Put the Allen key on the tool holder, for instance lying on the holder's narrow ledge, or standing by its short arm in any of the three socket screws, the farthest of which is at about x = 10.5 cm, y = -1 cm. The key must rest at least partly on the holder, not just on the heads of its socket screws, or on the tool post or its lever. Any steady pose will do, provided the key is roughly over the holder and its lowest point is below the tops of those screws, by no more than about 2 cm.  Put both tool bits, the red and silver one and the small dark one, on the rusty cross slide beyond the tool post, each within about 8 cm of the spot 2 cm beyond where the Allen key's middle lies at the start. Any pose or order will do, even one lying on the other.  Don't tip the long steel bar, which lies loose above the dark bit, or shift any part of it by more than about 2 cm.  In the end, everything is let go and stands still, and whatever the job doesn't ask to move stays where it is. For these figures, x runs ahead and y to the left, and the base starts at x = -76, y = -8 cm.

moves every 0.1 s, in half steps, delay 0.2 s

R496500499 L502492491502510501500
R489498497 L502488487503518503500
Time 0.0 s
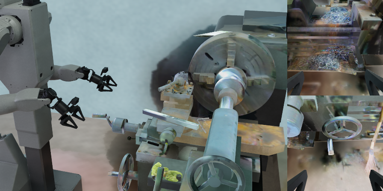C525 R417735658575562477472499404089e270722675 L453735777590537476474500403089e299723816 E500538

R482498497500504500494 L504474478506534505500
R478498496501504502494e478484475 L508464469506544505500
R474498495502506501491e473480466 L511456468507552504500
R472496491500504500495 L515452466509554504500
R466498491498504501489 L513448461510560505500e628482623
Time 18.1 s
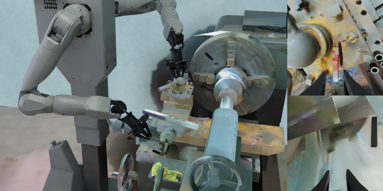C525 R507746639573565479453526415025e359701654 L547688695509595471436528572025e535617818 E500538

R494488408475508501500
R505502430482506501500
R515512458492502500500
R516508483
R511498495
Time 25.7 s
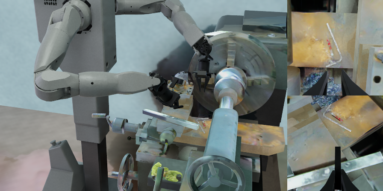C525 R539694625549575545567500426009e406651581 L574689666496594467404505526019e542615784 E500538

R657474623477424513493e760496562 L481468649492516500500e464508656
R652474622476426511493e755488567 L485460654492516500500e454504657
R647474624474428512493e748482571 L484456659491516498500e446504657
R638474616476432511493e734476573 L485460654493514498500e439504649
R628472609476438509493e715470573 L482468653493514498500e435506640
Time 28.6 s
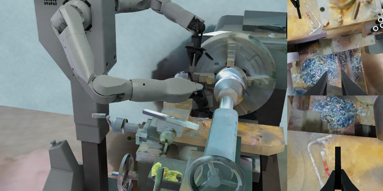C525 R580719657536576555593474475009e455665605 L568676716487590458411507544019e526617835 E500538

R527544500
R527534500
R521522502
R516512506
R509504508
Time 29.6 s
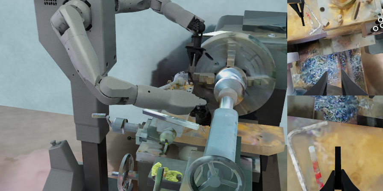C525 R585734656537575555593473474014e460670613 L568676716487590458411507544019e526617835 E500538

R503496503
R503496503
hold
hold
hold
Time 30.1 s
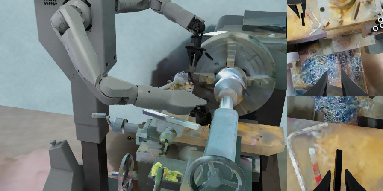C525 R585734657537574556593473474021e460670613 L568676716487590458411507544019e526617835 E500538

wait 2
R496478499499498502500
R491460496497496503500
R483462505492484509500
R474478505486476517500
R477486507484474517500
R479486512484474517500
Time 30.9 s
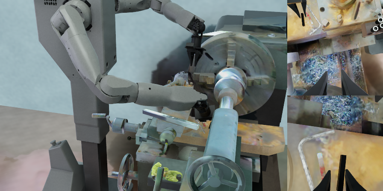C525 R582730659529578555596477482021e461668612 L568676716487590458411507545019e526617835 E500538

R476488519487472518500
R478488523487472518500
R480492523486474517500
R479496521486474517500
R487510518493484510500
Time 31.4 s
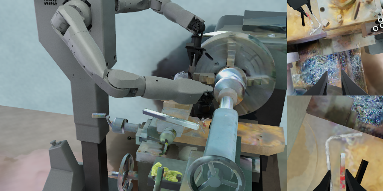C525 R575729662502588548600494507021e469662613 L567676716487590458411507545019e526617835 E500538

R496520516497494503500
R496518507
R494512500
R496504499
hold
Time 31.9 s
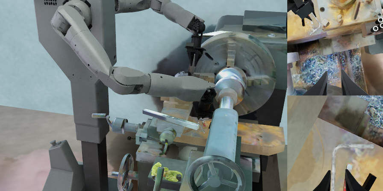C525 R573731666493590543599500517021e474661617 L567676716487590458411507545019e526617835 E500538

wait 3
R494508502
R492514502
R490520503502498501500
R491522505
R495520504
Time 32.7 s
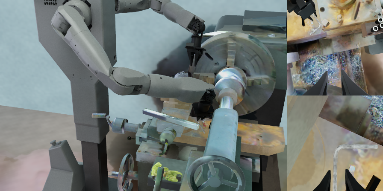C525 R572733666492590543598500517021e473661617 L567676716487590458411507545019e526617835 E500538

R496518507
R498512509
R498512507
R499508504500500500480
R501504502500500500480
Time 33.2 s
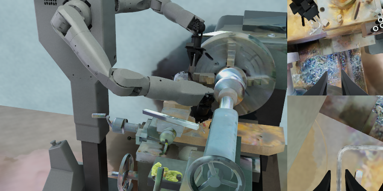C525 R571738666492590543598501518021e473663618 L567676716487590458411507545019e526617835 E500538

R503504503499502498491
R503504503499502498494
R503504503499500498494
R503504503499500498494
R501504504
R502504501
R502504501
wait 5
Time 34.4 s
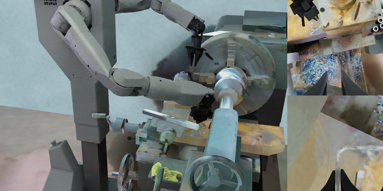C525 R571738666491590543598501518008e473663618 L567676715487590459411507545019e526617834 E500538

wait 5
R504482499
R508462498499502498494
R512428497499518498494
R511402495500532500494
R513376488502532499494
R510370485500526500494
R505366494500512500494
R501362504
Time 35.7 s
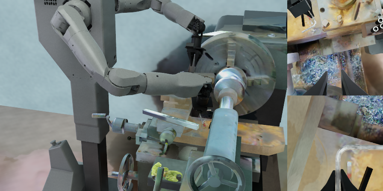C525 R573722666500590543600500499008e470659612 L567676715487590459411507545019e526617834 E500538

R499358504504500499494
R498356507506500498494
R484364509508500498494
R472370512507500496494
R439398533508502493494
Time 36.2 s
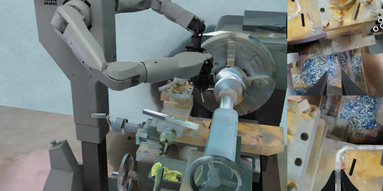C525 R573691668503589545600499495008e470650605 L567676715487590459411507545019e526617834 E500538

R414426548510504491494
R394460558511504488494
R384494559510504491494
R379506563508504491494
R379500565508504491494
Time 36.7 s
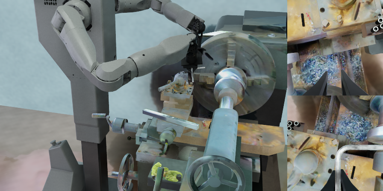C525 R558670679515584551599488490008e460649597 L567676715487590459411507545019e526617834 E500538

R388498564507506490494
R391506563506510492494
R406534557501514498494
R416562554497518503494e458542512
R453572531495514504494e468532511
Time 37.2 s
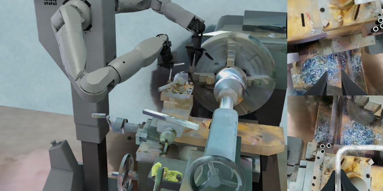C525 R533672695528580553596479481008e444659594 L568676715487590459411507545019e526617834 E500538

R476566511497506505494
R500544494
R508534491
R501516496
R499504498
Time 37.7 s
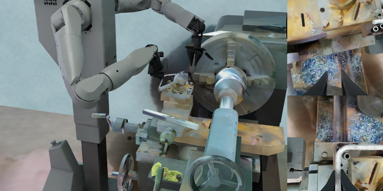C525 R525689700531582548594480473008e436667596 L568676715487590459411507545019e526617834 E500538

R498494501
R498494501
R496494501
R498494499
R498494501
R498494501
R498496501
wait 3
R504504501
R511512501
R513520502
R518524503
R511522503
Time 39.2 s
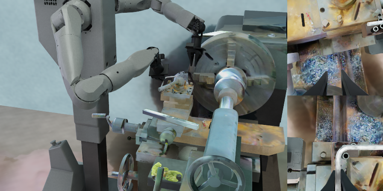C525 R527691699531582549594480473008e436668596 L568676715487590459411507545019e526617834 E500538

R508520500498498499494
R506516498
R504512499
R502508499
R504506499
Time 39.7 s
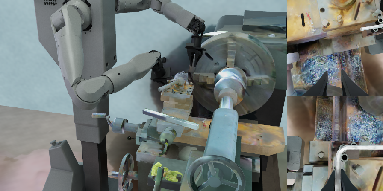C525 R529696699531582548594480474008e436669597 L568676715487590459411507545019e526617834 E500538

R504504499
R503504497
R503504497
R504504499
R504504499
R503504497
R501502498
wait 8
R502502499500502500514
R502502499500502500507
R501502498500502500505
R498494501
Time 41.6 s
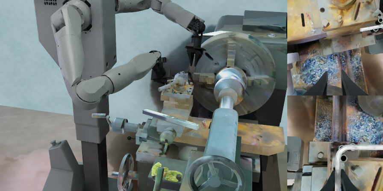C525 R530696699531582548594479474012e436669598 L568676715487590459411507545019e526617834 E500538

R496476501
R496462499
R492442494506498498500
R491426490510498497500
R487422483512500497500
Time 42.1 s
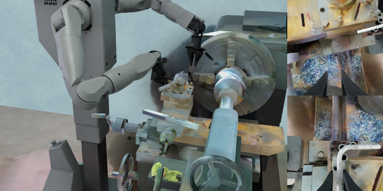C525 R529694699531582548594480473014e436668597 L568676715487590459411507545019e526617834 E500538

R482422482515500495500
R482438487513498496500e479472473
R481462491508498500500e484472475
R486484496
R499486496
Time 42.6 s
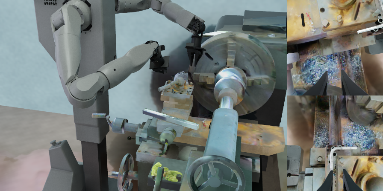C525 R527677696534575556593479471014e433664593 L568676715487590459411507545019e526617834 E500538

R500490500
R499492502
R499492502
R499494502
R500496500
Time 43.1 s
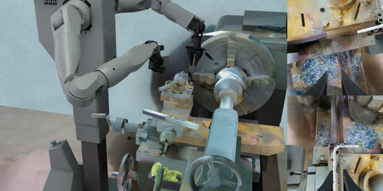C525 R526677695534575557594480471014e432663591 L568676715487590459411507545019e526617834 E500538

hold
hold
hold
hold
hold
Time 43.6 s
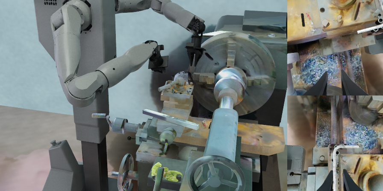C525 R526676695534575557594480471014e432663591 L568676715487590459411507545019e526617834 E500538

hold
hold
hold
hold
hold
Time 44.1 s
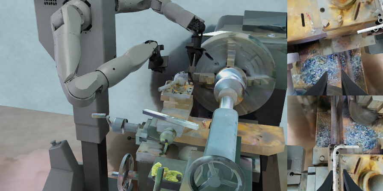C525 R526676695534575557594480471014e432663591 L568676715487590459411507545019e526617834 E500538

hold
hold
hold
hold
hold
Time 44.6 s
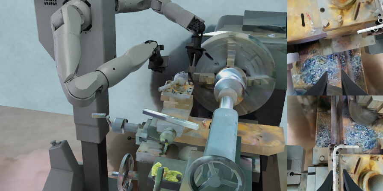C525 R526676695534575557594480471014e432663591 L568676715487590459411507545019e526617834 E500538

done
